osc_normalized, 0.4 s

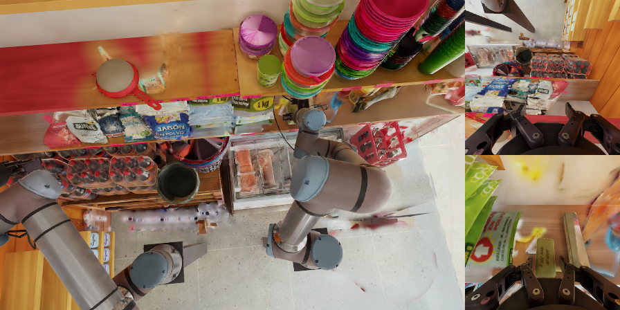R 588 -317 48, 44 0 -90, 0 -100 0, 62. L 347 603 452, 50 -1 -87, -2 100 -2, 88. Camera 85 14 1264, 27 -2 -96, -9 -100 0

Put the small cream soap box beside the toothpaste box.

[-0.592, -0.029, -0.015, 0.008, -0.003, 0.029, -0.42, 0.000, 0.000, 0.000, 0.000, 0.000, 0.000, -1.00]
